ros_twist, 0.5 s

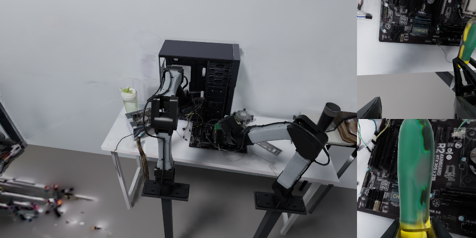R 273 22 105, 65 33 -68, 17 -94 -30, 23. L 301 180 219, 1 -40 -92, 16 -90 40, 57. Camera -577 120 979, 74 9 -67, 12 -99 0

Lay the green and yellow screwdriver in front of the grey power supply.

right_twist: {linear: {x: -0.063, y: 0.088, z: 0.004}, angular: {x: 0.18, y: -0.07, z: 0.25}}
right_gripper: {position: 0.000}
left_twist: {linear: {x: -0.010, y: -0.058, z: -0.052}, angular: {x: -0.02, y: 0.04, z: -0.01}}
left_gripper: {position: 0.057}
